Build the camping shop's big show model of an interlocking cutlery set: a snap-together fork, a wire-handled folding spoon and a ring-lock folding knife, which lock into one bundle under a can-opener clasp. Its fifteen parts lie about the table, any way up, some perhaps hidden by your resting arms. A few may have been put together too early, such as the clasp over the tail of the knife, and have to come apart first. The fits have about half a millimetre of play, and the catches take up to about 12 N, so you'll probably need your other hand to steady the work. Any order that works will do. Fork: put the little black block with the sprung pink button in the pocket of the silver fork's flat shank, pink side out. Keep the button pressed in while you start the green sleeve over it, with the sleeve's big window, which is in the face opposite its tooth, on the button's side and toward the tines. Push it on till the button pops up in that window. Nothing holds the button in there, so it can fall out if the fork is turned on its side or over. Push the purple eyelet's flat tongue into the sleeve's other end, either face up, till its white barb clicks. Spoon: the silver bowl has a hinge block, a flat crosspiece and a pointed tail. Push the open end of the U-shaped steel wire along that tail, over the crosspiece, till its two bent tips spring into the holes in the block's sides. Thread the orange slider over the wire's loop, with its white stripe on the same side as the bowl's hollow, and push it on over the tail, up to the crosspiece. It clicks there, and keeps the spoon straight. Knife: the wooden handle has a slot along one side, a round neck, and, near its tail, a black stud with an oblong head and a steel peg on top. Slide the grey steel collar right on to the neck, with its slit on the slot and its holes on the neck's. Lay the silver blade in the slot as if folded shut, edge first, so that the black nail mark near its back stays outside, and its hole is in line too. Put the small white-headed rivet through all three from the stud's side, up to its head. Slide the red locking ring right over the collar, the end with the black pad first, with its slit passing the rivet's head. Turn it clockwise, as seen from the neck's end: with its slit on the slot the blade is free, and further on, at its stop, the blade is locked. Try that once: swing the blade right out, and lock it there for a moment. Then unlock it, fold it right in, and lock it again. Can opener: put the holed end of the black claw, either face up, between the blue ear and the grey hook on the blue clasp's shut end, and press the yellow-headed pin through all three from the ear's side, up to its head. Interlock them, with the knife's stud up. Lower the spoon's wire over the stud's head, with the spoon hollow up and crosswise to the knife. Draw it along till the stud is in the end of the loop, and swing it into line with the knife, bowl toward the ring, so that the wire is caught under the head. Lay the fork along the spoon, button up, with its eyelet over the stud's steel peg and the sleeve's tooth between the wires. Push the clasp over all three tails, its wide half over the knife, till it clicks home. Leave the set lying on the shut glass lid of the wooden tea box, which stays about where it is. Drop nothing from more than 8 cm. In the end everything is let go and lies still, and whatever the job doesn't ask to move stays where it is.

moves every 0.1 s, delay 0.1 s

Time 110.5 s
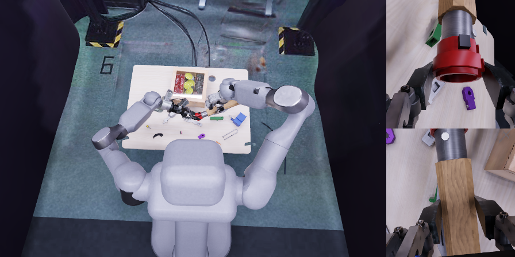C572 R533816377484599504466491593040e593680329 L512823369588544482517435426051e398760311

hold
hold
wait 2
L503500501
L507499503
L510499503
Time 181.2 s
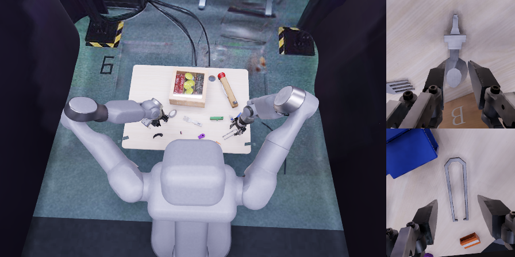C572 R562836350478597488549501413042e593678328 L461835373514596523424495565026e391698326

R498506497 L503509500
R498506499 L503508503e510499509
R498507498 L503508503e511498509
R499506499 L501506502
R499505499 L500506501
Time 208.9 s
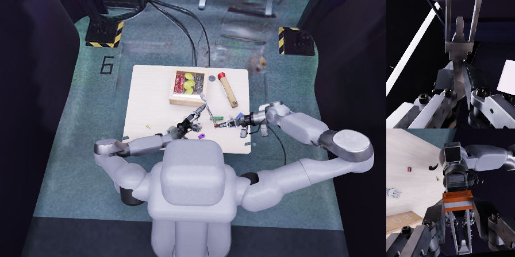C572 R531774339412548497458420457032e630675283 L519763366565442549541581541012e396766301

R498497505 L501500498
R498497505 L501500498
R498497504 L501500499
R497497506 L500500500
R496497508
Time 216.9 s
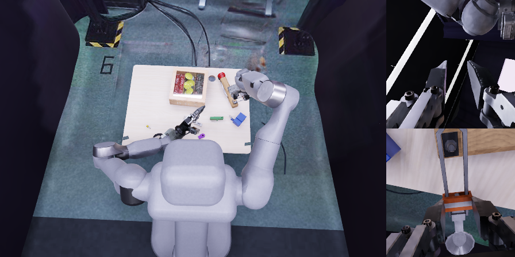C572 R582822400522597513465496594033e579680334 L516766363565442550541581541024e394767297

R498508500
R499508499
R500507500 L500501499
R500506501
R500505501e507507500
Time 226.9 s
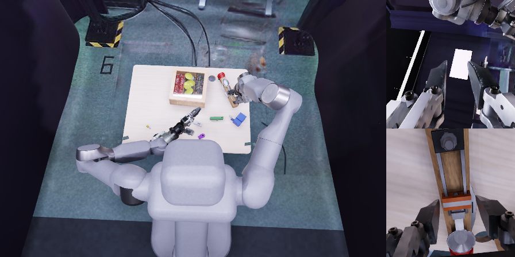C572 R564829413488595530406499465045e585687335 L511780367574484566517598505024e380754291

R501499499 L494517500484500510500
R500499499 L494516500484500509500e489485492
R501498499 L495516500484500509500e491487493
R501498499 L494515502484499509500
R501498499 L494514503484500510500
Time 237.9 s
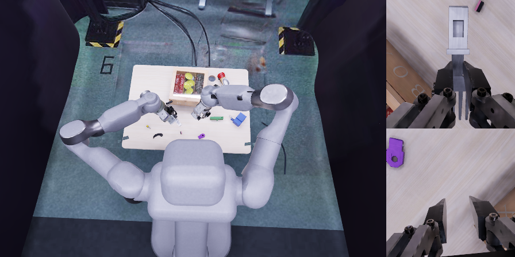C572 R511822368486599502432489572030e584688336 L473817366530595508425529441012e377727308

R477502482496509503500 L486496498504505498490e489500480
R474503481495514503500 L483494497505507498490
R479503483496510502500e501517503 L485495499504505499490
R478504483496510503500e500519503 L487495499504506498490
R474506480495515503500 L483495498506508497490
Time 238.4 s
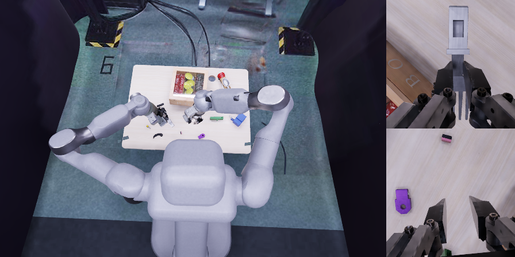C572 R499823359481598498451493587030e582695337 L464815364535593511419536453012e370724297

R480506484496510502500 L483496500504504499490
R481507485497508502500 L487497498503504499490
R482509488497511502500 L489496499504506498490
R481510485496510503500 L485497499504504499490
R486507490497506502500e489501503 L491498500503503499490
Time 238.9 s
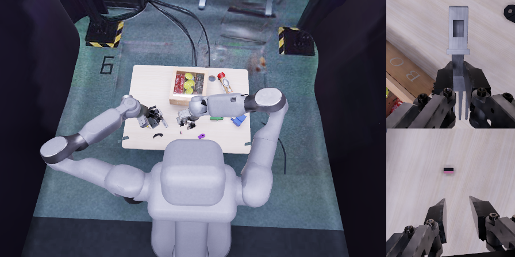C572 R489826352477597495469497595030e581703339 L455814364538591515416541463012e366721289

R491508494498504501500e486494504 L494498499502502499490
R496510501500503500500 L495498500501502499490
R498511501 L496498500501502500490
R498509499500502500500 L496498502
R497507499e489495502 L497498501502501499490
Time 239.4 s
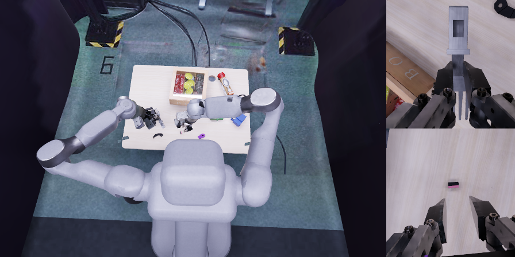C572 R486830350475597494474499597030e578704340 L453814363539591515416542467012e365720285

R497507499499502500500e488493502 L497498502
R499506501 L497499500501501500490
R499506502500502500500 L498498501
R498506500 L498498501501501500490
R499504500e494497501 L500498501
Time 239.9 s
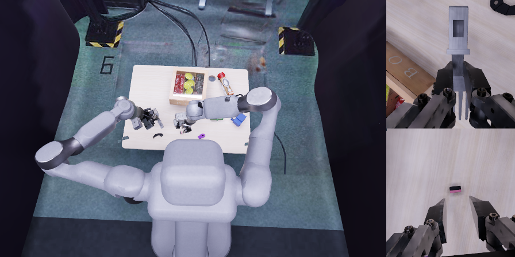C572 R485833349474596494477500597030e575704341 L451814363540590516415543469012e365719284

Re494494501 L501499501
R501500503 L501499501
R501500502 L501498501
L501498501
L501498501
L501498501
L501498501
L501498502
L501499502
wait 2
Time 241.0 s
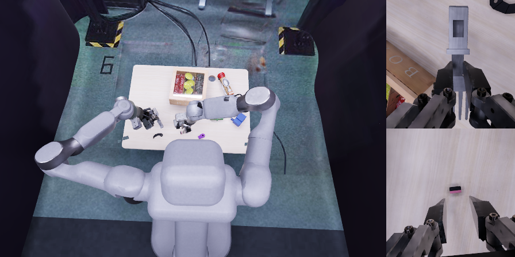C572 R485833349474596494477500597030e573703341 L451814363540590516415543469012e364719283

R498505500
R497510499
R498509498
R499508499
R498508500e492501501
R498509499e491501501
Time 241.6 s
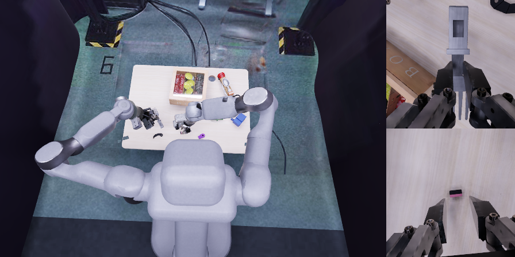C572 R483837349474596494478500597030e571705341 L451814363540590516415543470012e364719284

R500506500
R499505501
R499507500
R499506499
R500504500
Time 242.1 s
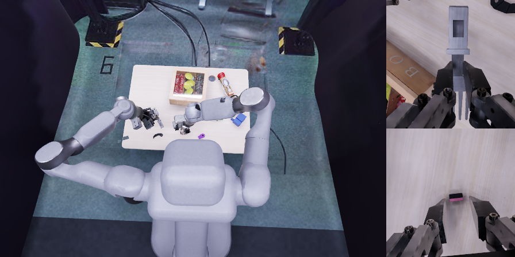C572 R483840349474596494477500597030e569706342 L451814364540590516415543470012e364719284

R499502500
hold
hold
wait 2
R500501500500500500470
R500501500500500500470
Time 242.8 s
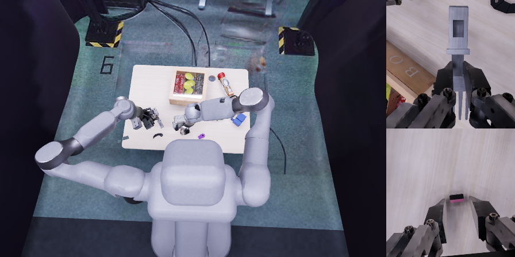C572 R483840349474596494477500597025e569707342 L451814364540590516415543470012e364719284

R500500500500500500480
R500500500500500500486
R500500500500500500486
R500500500500500500486
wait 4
R500489500500501500490 L501501500
R500478500499502501490 L503501500
R499481502494524499490 L504502499
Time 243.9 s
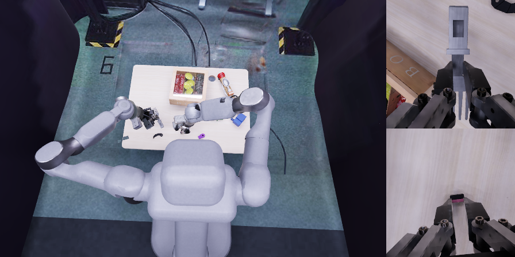C572 R483837348474596494479501598015e571707342 L452814364540590517415543469012e365720284

R501492502488545497490 L504504498
R499499497486552497490 L505504498
R498500497486552497490e506509499 L505504498
R500499500485555495490e505509499 L505505497
R501500499484559495490 L505506496
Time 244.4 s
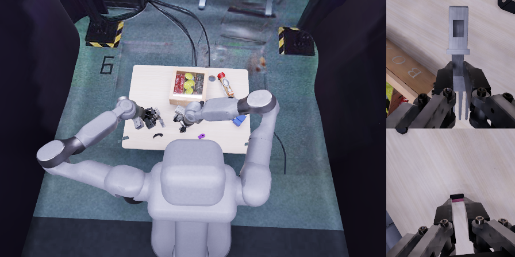C572 R481835349474596494558521579015e577713340 L454815364540590517415544469012e365720286

R503500500483562495490 L507506496
R503500499483562495490 L507506497
R503500499484559495490e524552485 L507507497500500501490
R501500499485554496490e531588470 L507507497
R493489494485536504490 L509507495
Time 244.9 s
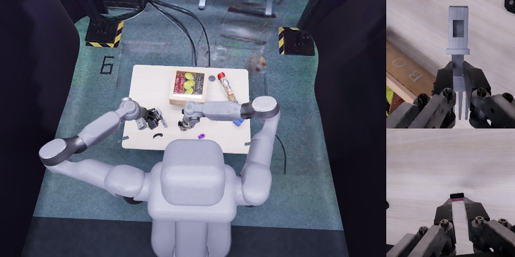C572 R484835352478597496597522492015e583725336 L457816364540590518416544469012e366722287

R489478492486519510490 L508507496
R491473500489513510490e516549468 L508508496501501500490
R491474499489513510490e509548467 L508508497
R488474499489513510490 L509508495
R488474500490514510490 L509507497
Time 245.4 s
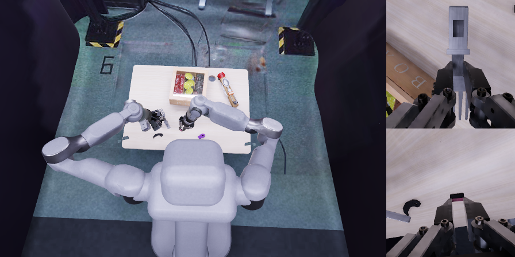C572 R481825351462591485585527455015e590754321 L461819364540590519415544470012e367723290

R486475500490514510490e493535474 L508507497500500501490
R485477499489513509490e488534475 L507507497
R481478499489512509490 L507506496
R480479501490512509490 L506506496
R479490502490513509490 L505506497
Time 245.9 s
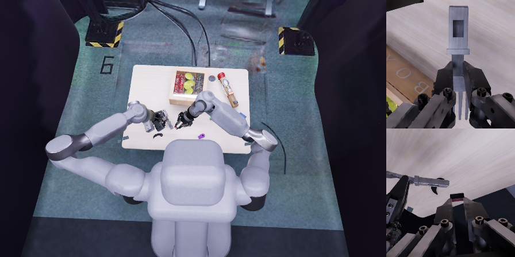C572 R473813351444580480566529430015e586771309 L465821364540590519415544470012e369725293

R478499503490513509490 L505506496
R486510502490511508490 L503505497
R494513502492509507490e489521476 L502504497
R499513503494507505490 L501504498
R498509502496506504490 L501504498
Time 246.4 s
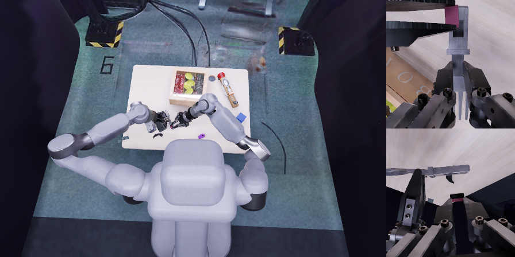C572 R468817352432570480550525417015e580779300 L467822364540590519415544470012e369726294

R499506503498503502490 L500504498
R501505503498502501490e491508491 L500503497
R501504504e490508491 L500503497
R500504502 L500503498
R501504502 L500503497
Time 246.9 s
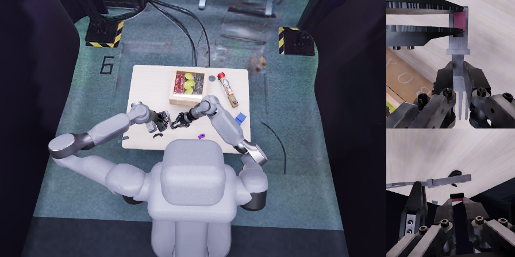C572 R468821353429567481546523414015e577783296 L468823364540590519415544470012e370727294

R501503503 L500503497
R501502503 L500503497500500501490
R500501503 L500503498
R500499502e497503497 L500503497
R500499502e497503497 L500502497
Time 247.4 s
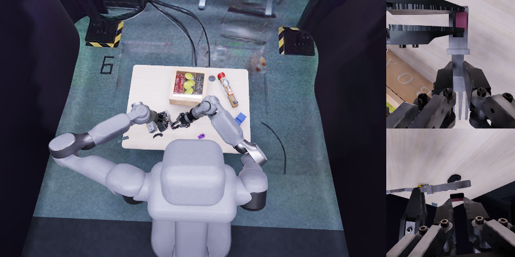C572 R469822354429568481545523414015e577783295 L468823364539590520415544470012e370727295

R499498501 L499502497
L499502497
L499502497
L499502497
L499502497
L499502498
hold
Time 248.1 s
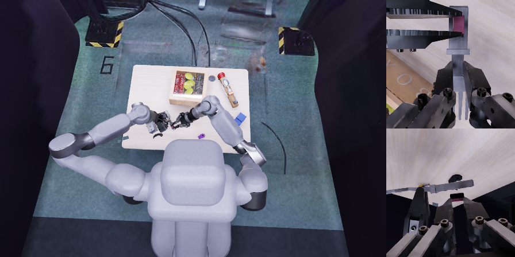C572 R469822354429567481545523414015e576784294 L468824363539590519415543470012e370727295

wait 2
R500500500500498506490
R499500500501495511490
R501503502500496511490
R502503503500496511490
R499501502500495512490
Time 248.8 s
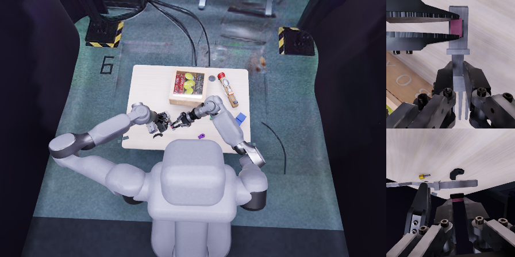C572 R469821354422558477548532418015e574785293 L468824363539590519415543470012e370727295

R499501502500495512490
R499501501499498507490
hold
R500502500
R500503500
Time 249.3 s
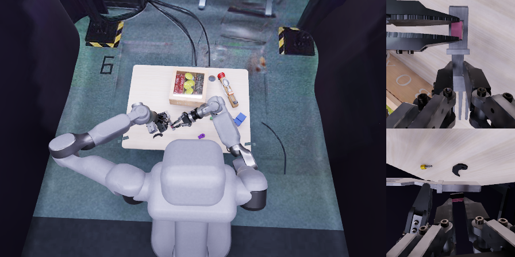C572 R468822355416548474547539421015e566788290 L468824363539590519415543470012e370727295

R500503501
R500503501
hold
hold
hold
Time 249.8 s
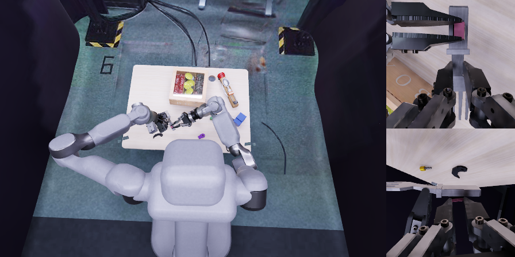C572 R468823355416548473547539421015e565788290 L468824363539590519415543470012e370727294

hold
R502500500
R503499499
R504499499
R504500498
R503501499499502496490
R502501500499504491490
R501501500500505489490e519495504
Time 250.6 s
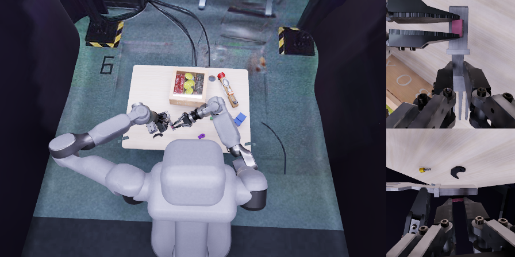C572 R469823355418551475547536419015e567789289 L468824363539590519415543470012e370727294

R501501500501506489490e522493506
R502503499501505488490
R501503500501505488490
R500502501500503493490
Re510494508
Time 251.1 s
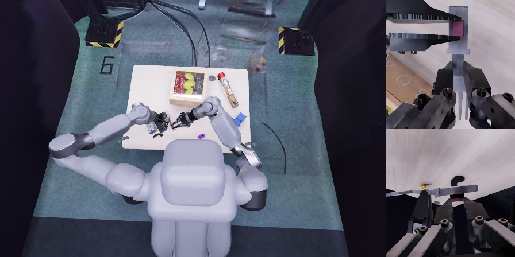C572 R469823355426565482545527415015e571787291 L468824363539590519415543470012e370727294

Re511494507
R502503500
R501502500
hold
R501502500
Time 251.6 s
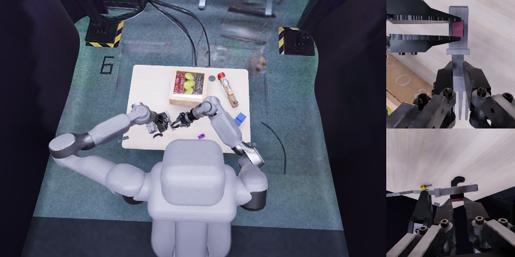C572 R469823355427566482545526414015e574786293 L467824363539590519415543470012e370727294

R501502500
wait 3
R500498498500500500490
R499495496
R498495497
R498496498
R498498498
R498498498
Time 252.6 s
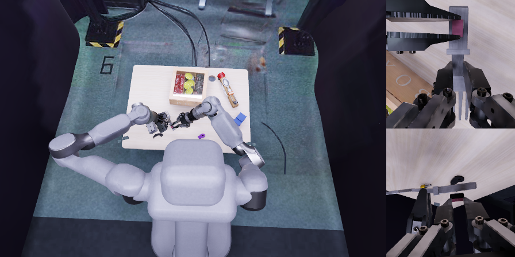C572 R469822354427566482545526414015e574786292 L468824363539590519415543470012e370727294

R498497499
R498497499
R498498498
R498498499
R498498499
R498498499
R498497499
R498497499
R498498499
R498498499
R498498499
R498498499
R498498499
R499498499
R499498499
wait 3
R500499499494500505490
R501500499488500509490
R504504503485501508490
R501505502487504507490
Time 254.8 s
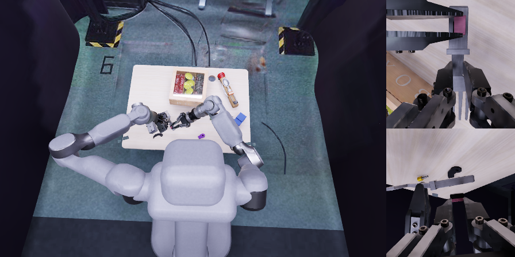C572 R469822353422556473544519412015e572786292 L468824363539590519415543470013e370727294

R497501502493504505490
R500502500497502502490
hold
hold
hold
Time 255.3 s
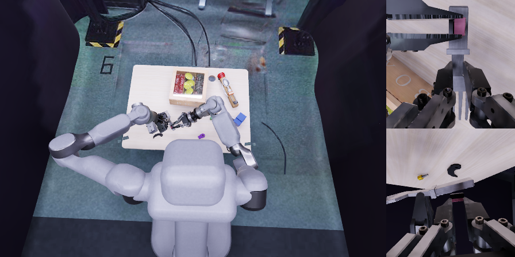C572 R468822354418551473540515409015e567788290 L468824363539590519415543470013e370727294

hold
R500501500506499496490
R500500500512498492490
R499497500514498491490
R499498499515498491490e522493507
R499499498509498494490e519493507
R502500498503498497490
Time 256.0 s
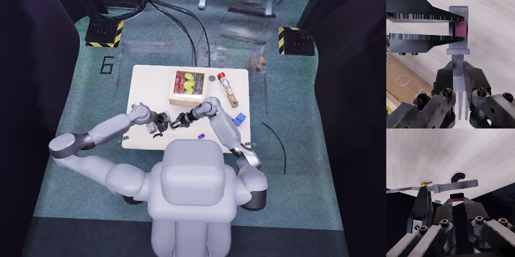C572 R468822354427566482545527415015e571787291 L468824363539590519415543470013e370727294

hold
hold
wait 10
R501500501507500496490
R501500501513500492490
R498497499515499492490
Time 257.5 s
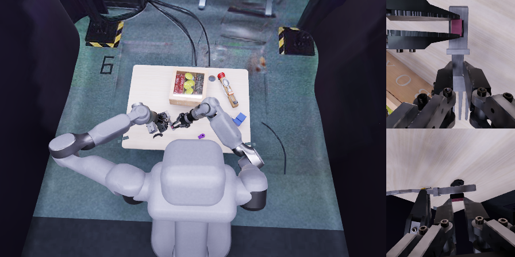C572 R469823355431571487546529416015e574786292 L468824363539590519415543470013e370727294

R498497498515499492490e520490509
R498498498509499495490e520488512
R501500499504498498490
R500501501
R500502501
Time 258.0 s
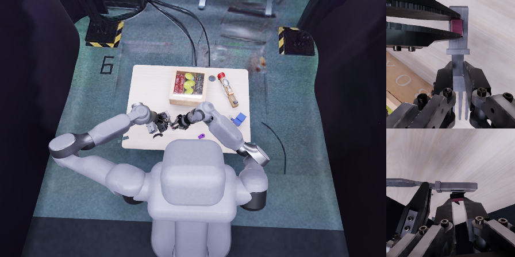C572 R469822354438579498550537422015e580783294 L468824363539590519415543470013e370727294

R499503501e506495505
R499504501e506495505
R501503502
hold
hold
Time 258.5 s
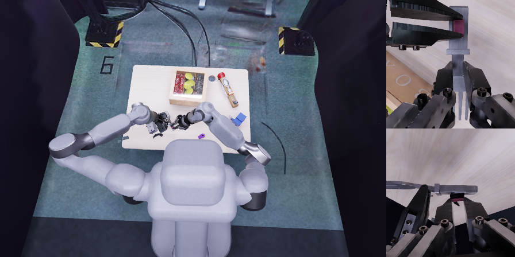C572 R469823355438578498550538422015e582782295 L468824363539590519415543470013e370727294

hold
R500501500
R499501499
R499501498
R499502497
R500501497496500502490
R500500498491500505490
R501501500489501506490
R501502501489501506490
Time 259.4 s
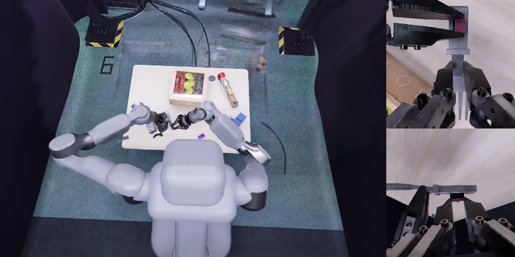C572 R469824354433574491548533419015e581782295 L468824363539590519415543470013e370727294

R500502501489500507490
R500501501490500507490
R501501501494500503490e487507495
R501500501e488507495
R498499499
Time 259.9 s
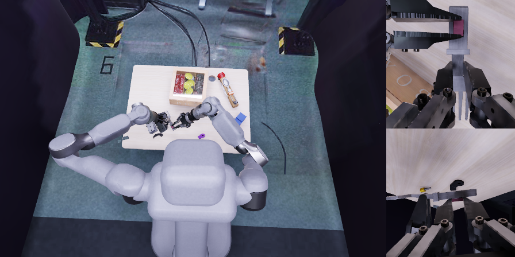C572 R469824355428567482545527415015e578783294 L468824363539590519415543470013e370727295

hold
hold
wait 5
R500499500500500500515
R500499500500500500515
R500500500500500500512
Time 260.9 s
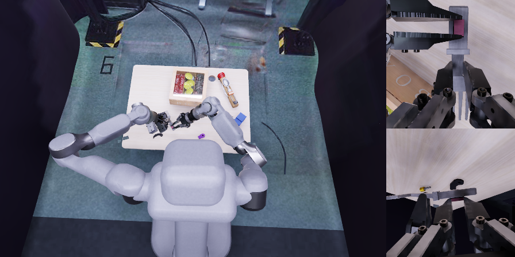C572 R469824355428567482545527415020e577784294 L468824363539590519415543470013e370727295

R500500500500500500505
hold
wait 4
R500490498501501500500
R501480495502503499500
R503484497509506498500
